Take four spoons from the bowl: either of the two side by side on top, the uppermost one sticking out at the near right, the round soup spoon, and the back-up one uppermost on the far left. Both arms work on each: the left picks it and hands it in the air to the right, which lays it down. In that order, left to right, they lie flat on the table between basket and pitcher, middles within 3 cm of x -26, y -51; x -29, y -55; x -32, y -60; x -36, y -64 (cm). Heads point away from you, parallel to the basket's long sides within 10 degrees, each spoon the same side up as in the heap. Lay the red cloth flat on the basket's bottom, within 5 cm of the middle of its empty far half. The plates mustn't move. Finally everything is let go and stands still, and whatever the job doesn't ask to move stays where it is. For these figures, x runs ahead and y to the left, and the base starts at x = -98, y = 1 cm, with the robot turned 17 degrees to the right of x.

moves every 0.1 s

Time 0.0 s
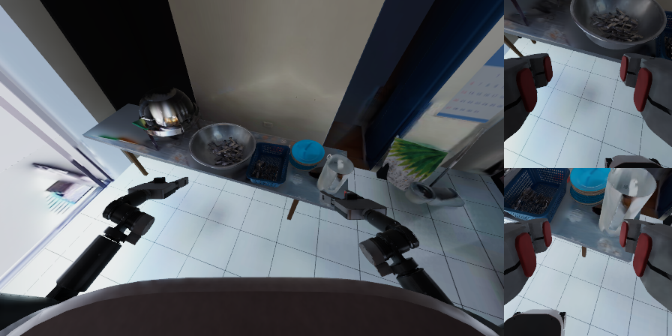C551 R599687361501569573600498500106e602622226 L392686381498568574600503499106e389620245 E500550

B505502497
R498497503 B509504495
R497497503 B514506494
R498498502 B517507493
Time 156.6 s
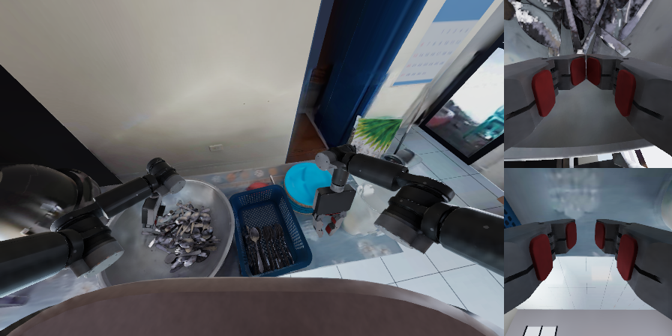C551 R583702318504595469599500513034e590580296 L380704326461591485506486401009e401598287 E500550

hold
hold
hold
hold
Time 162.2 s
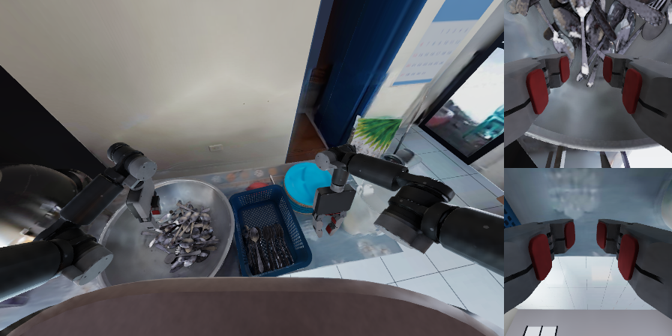C551 R583702318504595469599500513037e590580296 L391689330486599495517497402060e390604280 E500550

L517485504507493488506
L510492502504496493500
hold
L500501500500499500506
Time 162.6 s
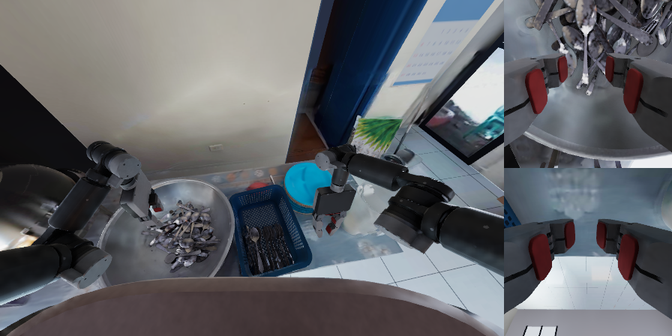C551 R583702318504595469599500513036e590580296 L394686330495600499522500402062e388606278 E500550

hold
hold
L500501500500500500507
hold
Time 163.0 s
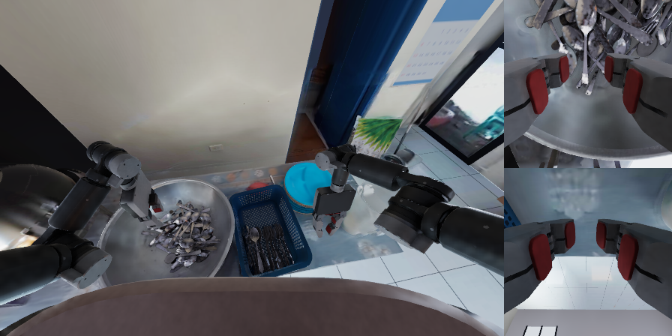C551 R583702318504595469599500513035e590580296 L394686330495600499522500402058e388606278 E500550

hold
L500500500500500500506
hold
hold
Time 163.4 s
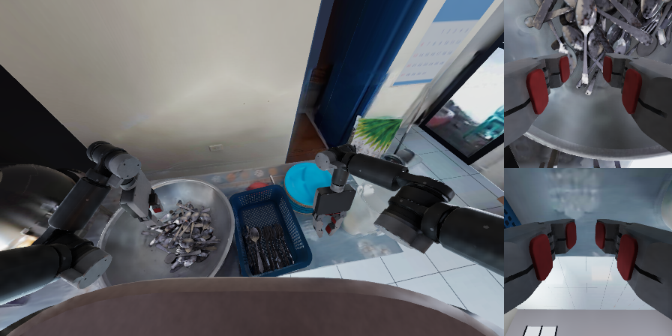C551 R583702318504595469599500513033e590580296 L394686330495600499522500402059e388606278 E500550

L500501500500500500506
hold
hold
L500500500500500500505
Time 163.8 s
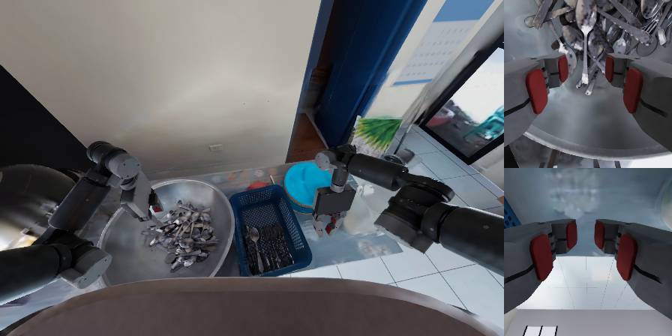C551 R583702318504595469599500513034e590580296 L394686330495600499522500402060e388606278 E500550

hold
hold
hold
hold
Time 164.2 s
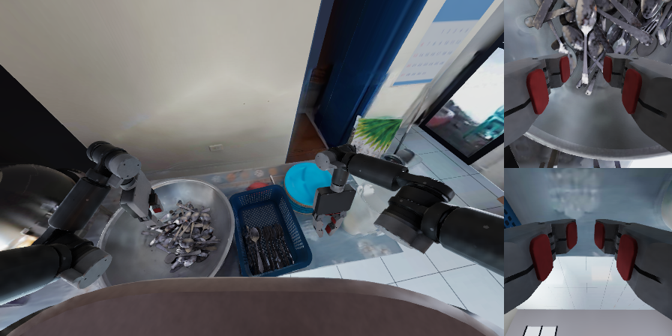C551 R583702318504595469599500513035e590580296 L394686330495600499522500402059e388606278 E500550

hold
hold
hold
hold
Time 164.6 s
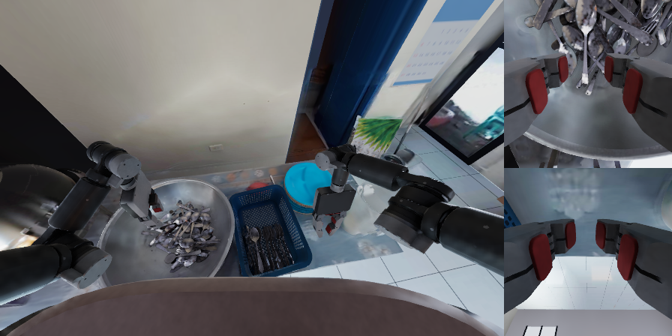C551 R583702318504595469599500513036e590580296 L394686330495600499522500402061e388606278 E500550

hold
hold
hold
hold
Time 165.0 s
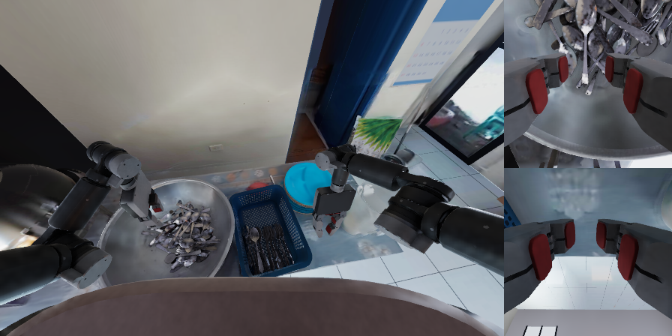C551 R583702318504595469599500513038e590580296 L394686330495600499522500402060e388606278 E500550

hold
hold
hold
hold
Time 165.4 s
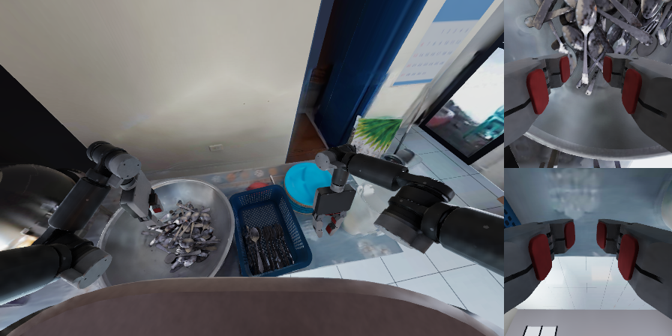C551 R583702318504595469599500513038e590580296 L394686330495600499522500402059e388606278 E500550

hold
hold
hold
L500501500500500500505
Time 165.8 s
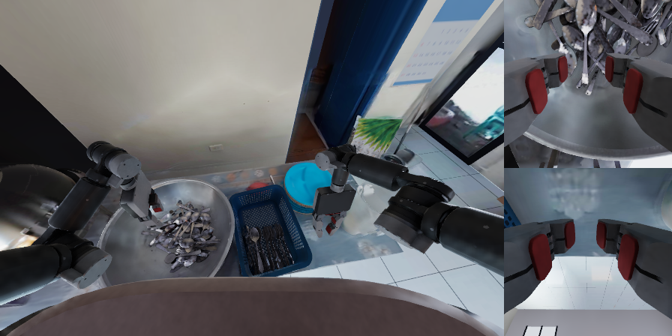C551 R583702318504595469599500513035e590580296 L394686330495600499522500402062e388606278 E500550

hold
hold
L500501500500500500506
L500501499
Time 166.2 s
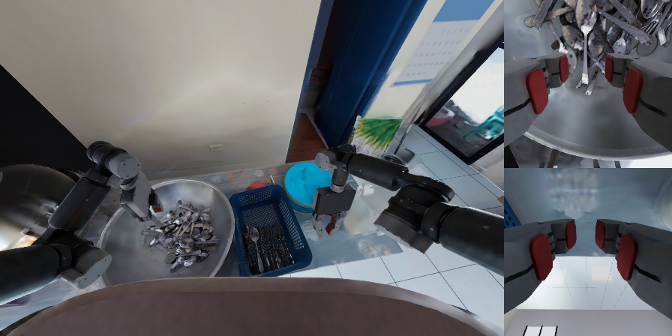C551 R583702318504595469599500513033e590580296 L394686330495600499522500402058e388606277 E500550

hold
L500501500500500500507
hold
hold
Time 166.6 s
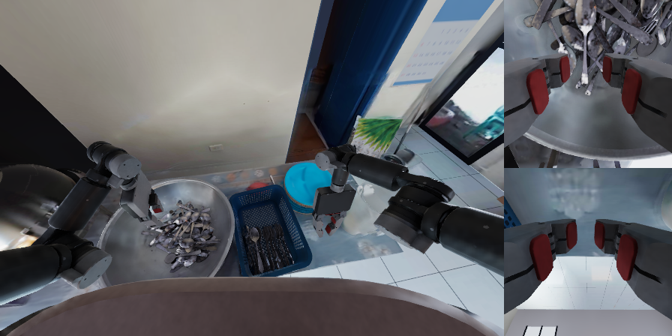C551 R583702318504595469599500513032e590580296 L394686330495600499522500402055e388606277 E500550

L500500500500500500508
hold
hold
L499501500500500500505
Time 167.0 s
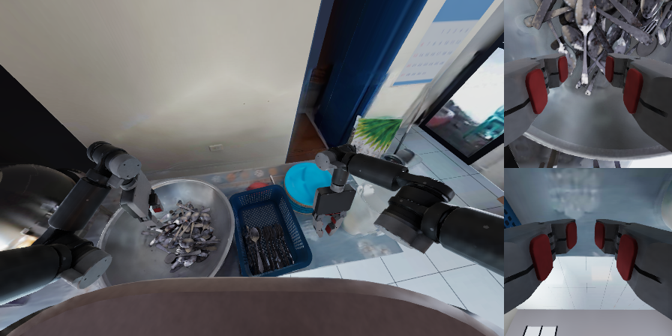C551 R583702318504595469599500513035e590580296 L394686330495600499522500402060e388606277 E500550

hold
hold
L500500500500500500505
hold
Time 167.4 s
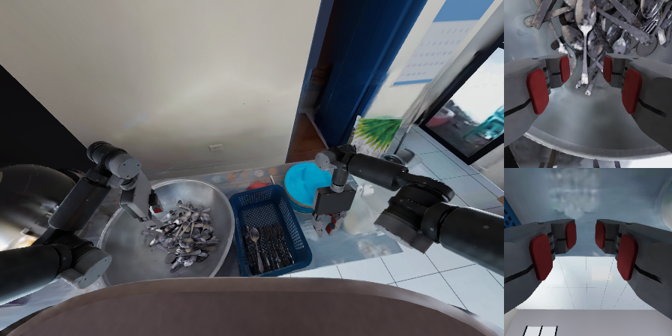C551 R583702318504595469599500513036e590580296 L394686330495600499522500402058e388606277 E500550

hold
L500501500500500500505
hold
hold
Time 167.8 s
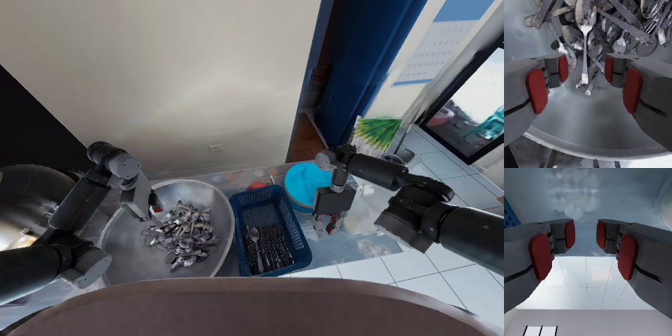C551 R583702318504595469599500513038e590580296 L394686330495600499522500402061e388606277 E500550

hold
hold
L500500500500500500506
hold
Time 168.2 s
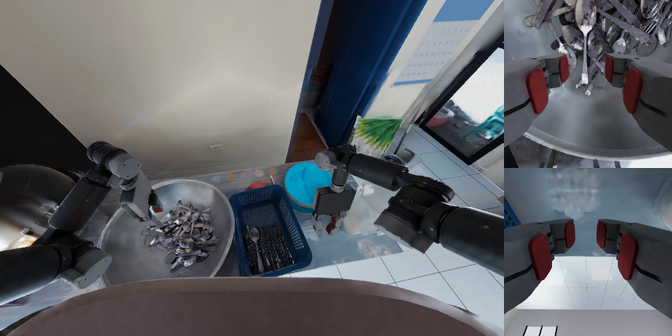C551 R583702318504595469599500513038e590580296 L394686330495600499522500402058e388606277 E500550

hold
L500501500500500500506
hold
hold
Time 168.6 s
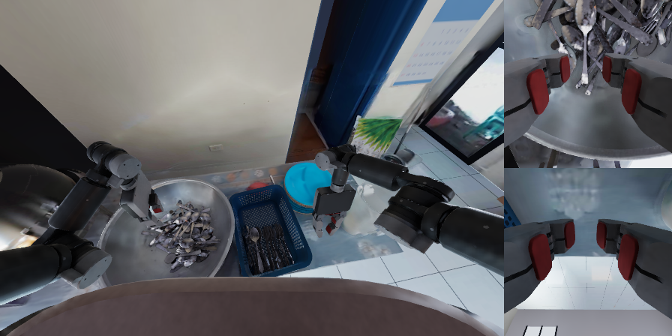C551 R583702318504595469599500513037e590580296 L394686330495600499522500402059e388606277 E500550

L500501500500500500508
hold
hold
L500500500500500500506
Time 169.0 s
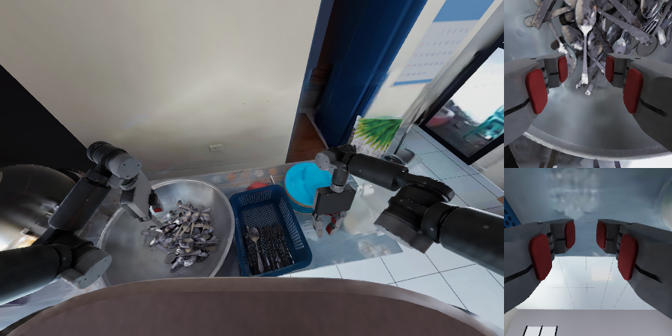C551 R583702318504595469599500513038e590580296 L394686330495600499522500402063e388606277 E500550

hold
hold
L500501500500500500507
hold
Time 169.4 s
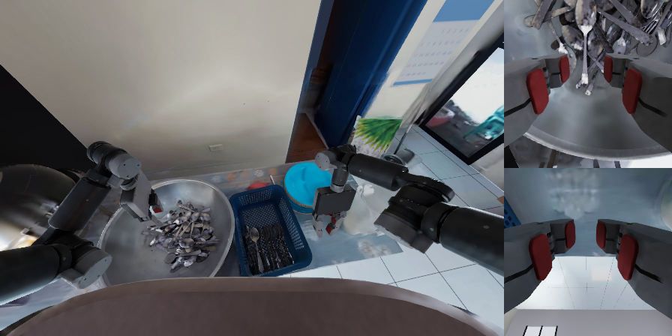C551 R583702318504595469599500513034e590580296 L394686330495600499522500402058e388606277 E500550

L503505500501500494468
L506510502503500488471
L503509501502500491500
L502509501502500491500
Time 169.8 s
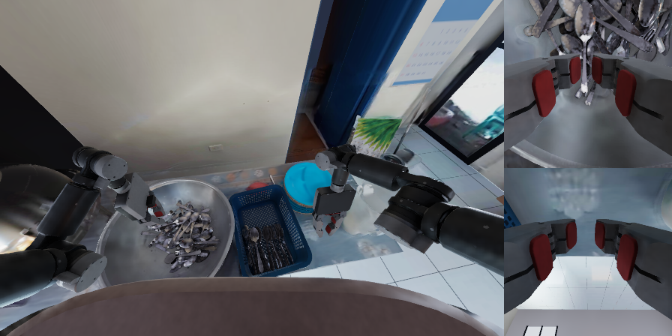C551 R583702318504595469599500513034e590580296 L396689331508600502521500402026e384608273 E500550

L504510501502500489505
L503509500502500491500
L503508500502500491500
L503508500502500491507
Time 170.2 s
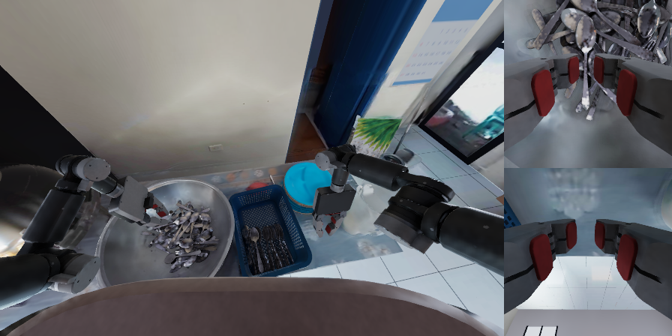C551 R583702318504595469599500513034e590580296 L398693331523597505521500402029e380609269 E500550

L502508501502499492500
L502507500501500493500
L502506500501500494500
L502506501501500494505
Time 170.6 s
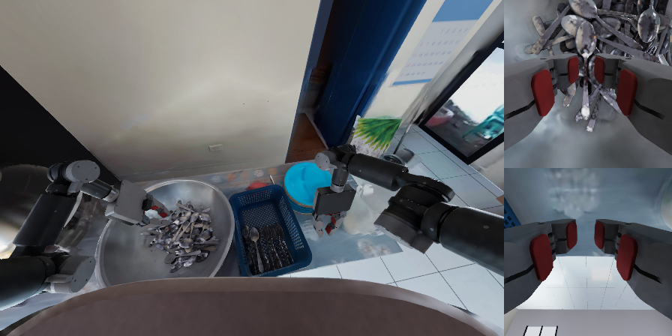C551 R583702318504595469599500513035e590580296 L400695332533594507520500402029e377609267 E500550

L502505501501500494500
L502504501501499495500
L502504501501500496505
L501505500501500496500
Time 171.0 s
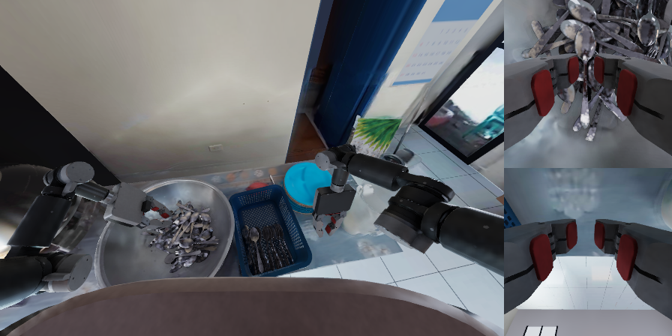C551 R583702318504595469599500513032e590580296 L401697332539592508520500402029e375609266 E500550

L500503500
L501503500500500498500
L501503500501500497507
L500503500501500497500
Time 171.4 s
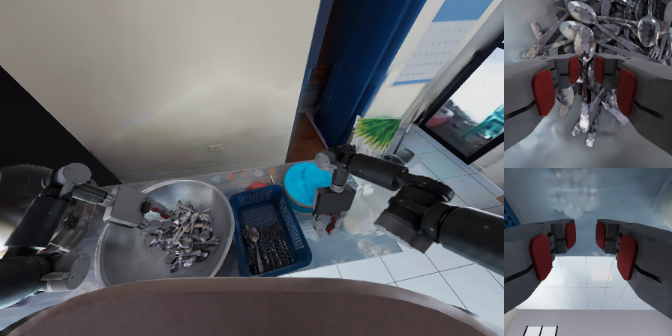C551 R583702318504595469599500513037e590580296 L401698332543590509520500402025e374608266 E500550

L501503500500500497500
L501503500
L500503500501500498505
L501502501501500497500
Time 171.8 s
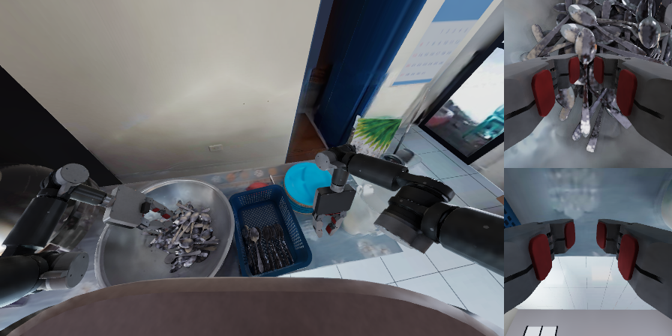C551 R583702318504595469599500513038e590580296 L402699332547588510520500402024e373608266 E500550

L501502501500500497500
L501503500500500498505
L500503500501500498500
L501503500501500497500
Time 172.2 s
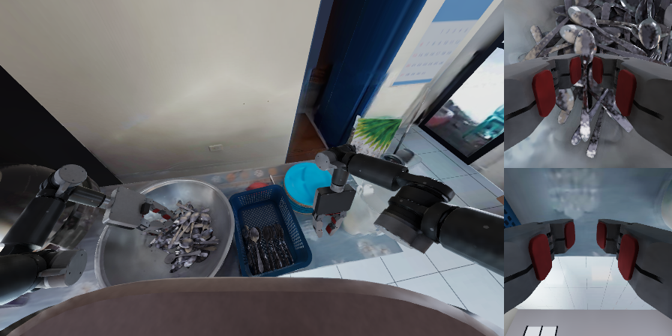C551 R583702318504595469599500513038e590580296 L402700332550586510520500402024e373607266 E500550

L501502500
L500502501500500498507
hold
hold
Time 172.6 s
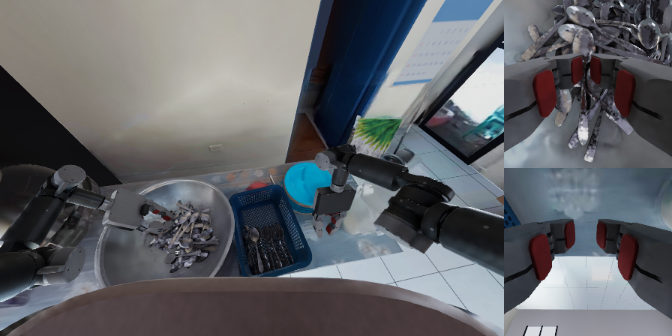C551 R583702318504595469599500513038e590580296 L402701332552585510520499402020e372606267 E500550

L500500500500500500506
hold
hold
hold
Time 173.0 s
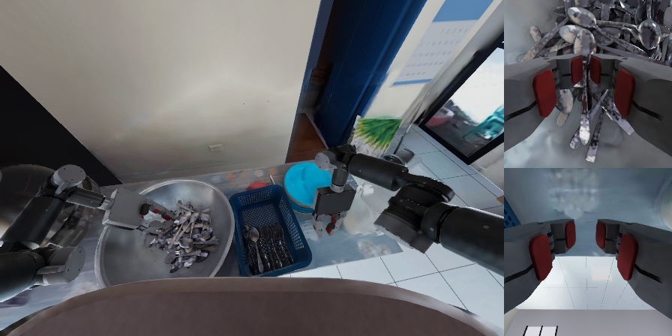C551 R583702318504595469599500513034e590580296 L403701332552585510520500402025e372606267 E500550

L500500500500500500507
hold
hold
L500501500500500500505
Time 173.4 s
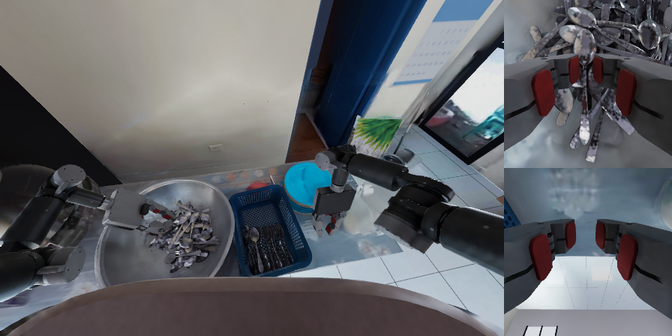C551 R583702318504595469599500513034e590580296 L403701332552585510520500402027e372606267 E500550

hold
hold
hold
L500501499500500500508
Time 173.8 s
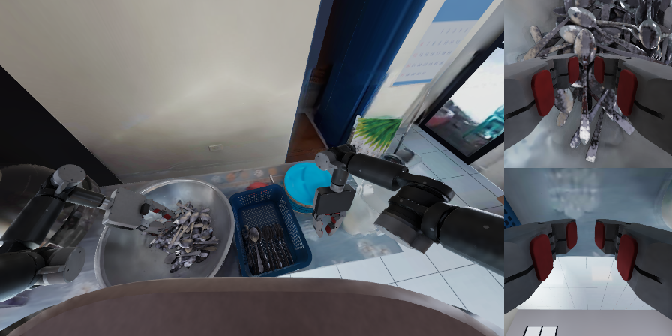C551 R583702318504595469599500513034e590580296 L403701332552585510520500402029e372606267 E500550

hold
hold
hold
hold
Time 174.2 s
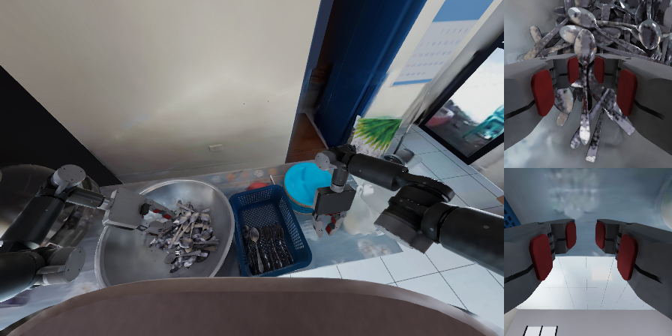C551 R583702318504595469599500513035e590580296 L403701332552585510520500402030e372606267 E500550

hold
hold
L500500500500500500507
hold
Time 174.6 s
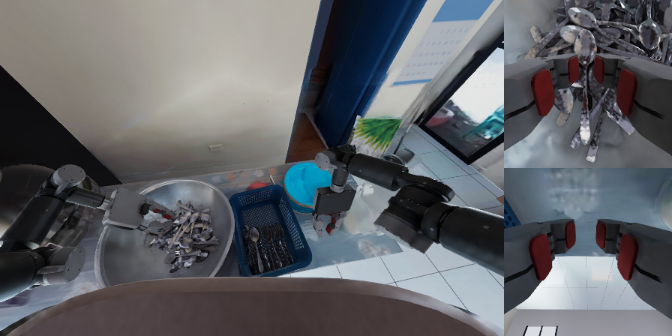C551 R583702318504595469599500513037e590580296 L403701332552585511520500402026e372606267 E500550

hold
hold
L500501500500500500507
hold
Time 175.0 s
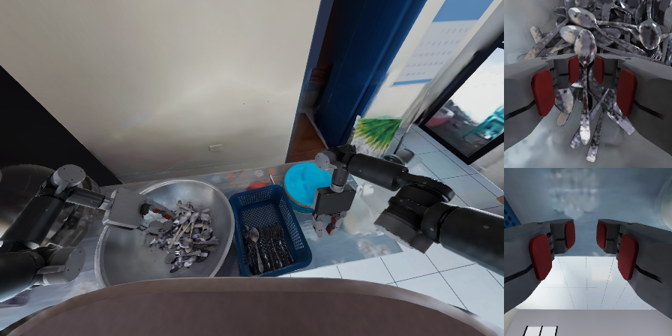C551 R583702318504595469599500513038e590580296 L403701332552585511520500402028e372606267 E500550

hold
hold
L499500500500500500506
hold
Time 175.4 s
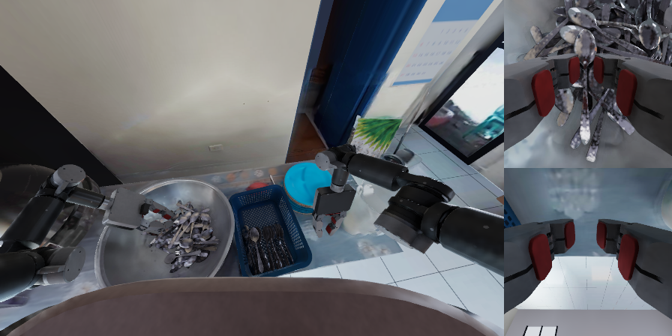C551 R583702318504595469599500513038e590580296 L402701332552585511520500402024e372606267 E500550

hold
L500501500500500500505
hold
hold
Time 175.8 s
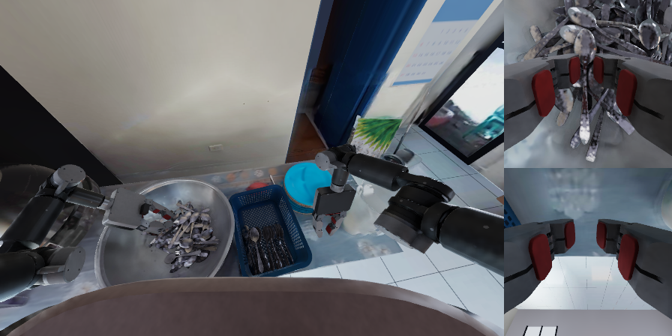C551 R583702318504595469599500513037e590580296 L402701332552585510520500402023e372606267 E500550

hold
L500500500500500500506
hold
hold
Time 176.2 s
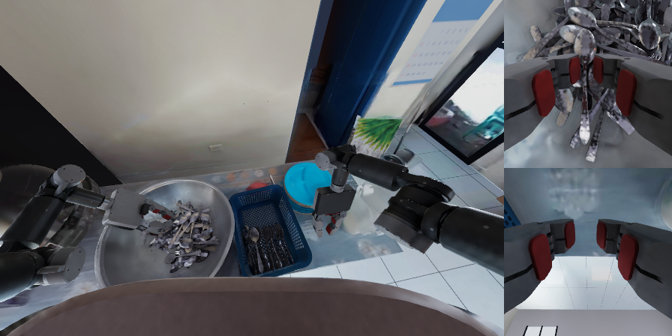C551 R583702318504595469599500513036e590580296 L402701332552585510520500402023e372606267 E500550

hold
L500501500500500500507
hold
hold
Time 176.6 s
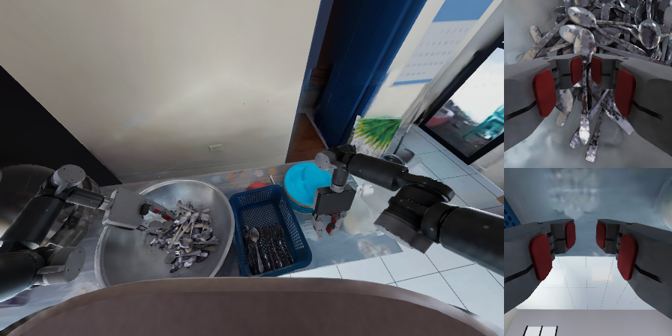C551 R583702318504595469599500513035e590580296 L402701332552585510520500402023e372606267 E500550

L500500500500500500505
L500500500500500500505
hold
hold
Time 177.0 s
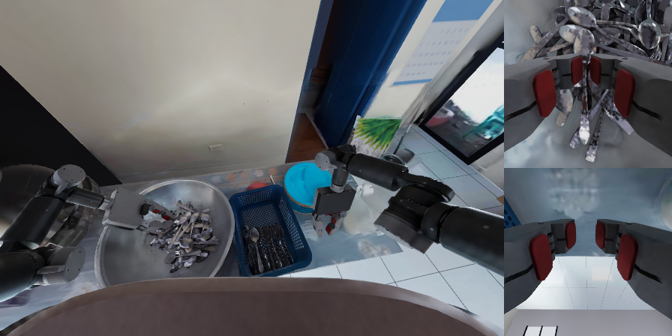C551 R583702318504595469599500513034e590580296 L402701332552585510520500402025e372606267 E500550

L500501500500499500507
hold
hold
hold
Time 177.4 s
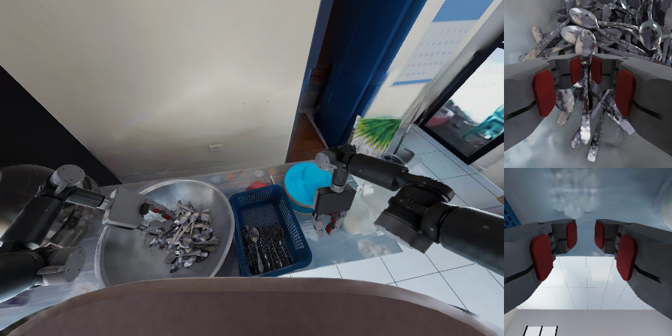C551 R583702318504595469599500513034e590580296 L402700333552585511520500402026e372606267 E500550

L500501500500500500506
hold
hold
L500500500500500500506
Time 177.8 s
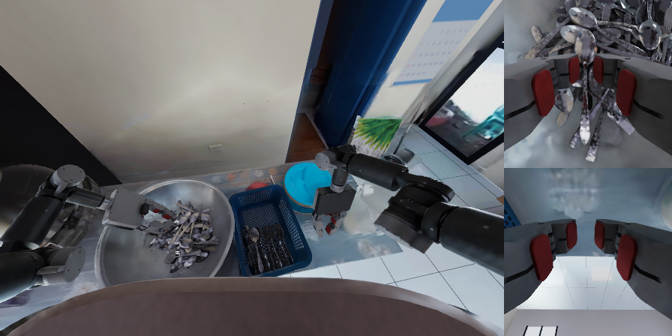C551 R583702318504595469599500513032e590580296 L402701333552585511521500402027e372606267 E500550

hold
hold
hold
L500501500500500500507
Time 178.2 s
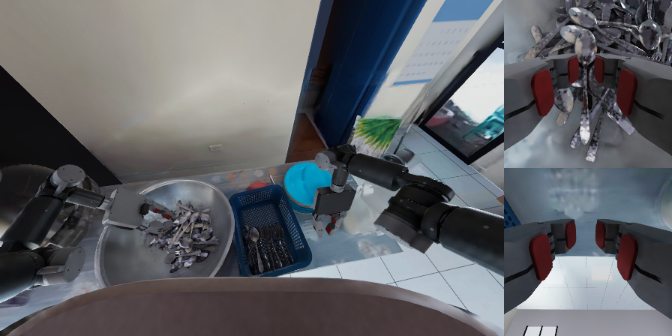C551 R583702318504595469599500513035e590580296 L402701333552585511521500402030e372606267 E500550

hold
hold
L500500500500500500505
L500500500500500500505
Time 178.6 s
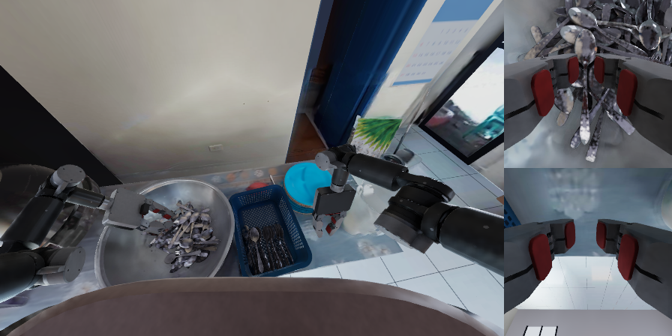C551 R583702318504595469599500513038e590580296 L402701333552585511521500402028e372606267 E500550

hold
hold
L499501500500500500507
hold
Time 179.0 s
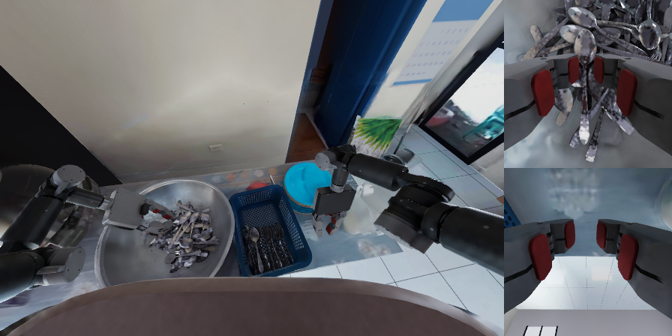C551 R583702318504595469599500513038e590580296 L402701332552585511521500402028e372606267 E500550

hold
L500500500500500500505
L500500500500500500505
hold
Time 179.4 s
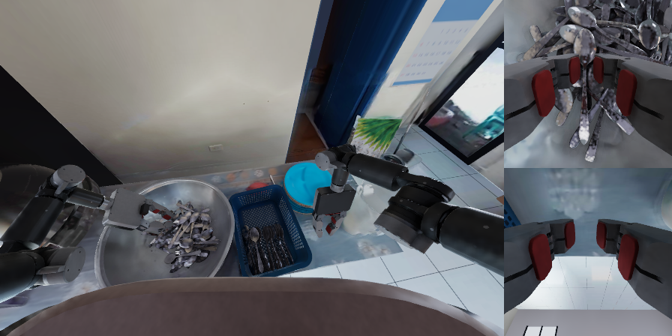C551 R583702318504595469599500513038e590580296 L402701332552585511521499402026e372606267 E500550

hold
L500501500500500500507
hold
hold
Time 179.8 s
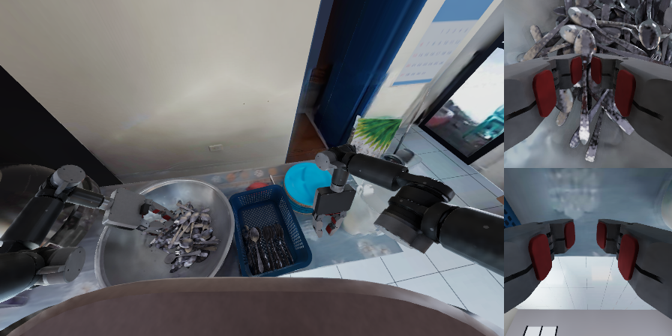C551 R583702318504595469599500513038e590580296 L402701332552585511521500402023e372607266 E500550

L500497502500492503492
L499494505499485505492
L500494504499483505500
L500494505500483505500
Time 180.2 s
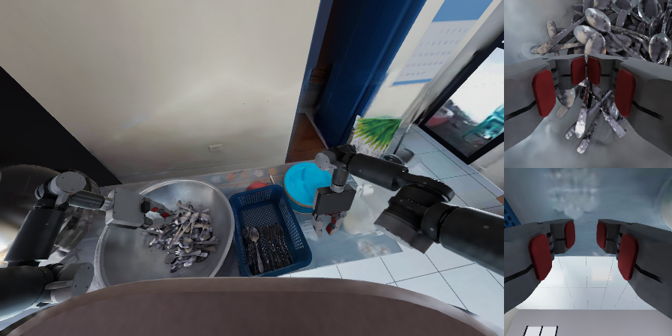C551 R583702318504595469599500513038e590580296 L402698335544588519538501408011e377613260 E500550

L500494504500483505500
L501494504499483504500
L502495505498483504500
L502496505498483504500
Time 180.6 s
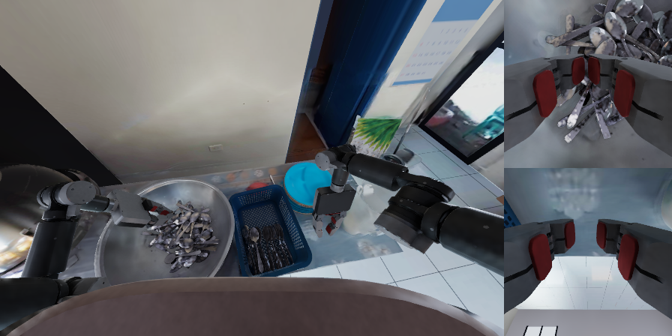C551 R583702318504595469599500513035e590580296 L401695337530591528564503423014e388619254 E500550

L503498505497483504500
L504501504496483503500
L505502504496483503500
L505503504496483503505
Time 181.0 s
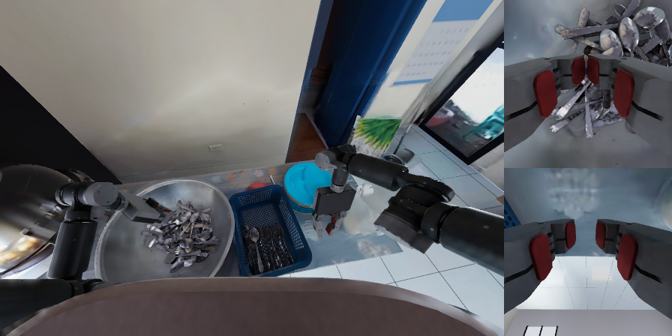C551 R583702318504595469599500513034e590580296 L402695339517594529582503443015e399620255 E500550

L505503504496484502500
L504503504496483502500
L504503505496483502500
L505502505496484502500
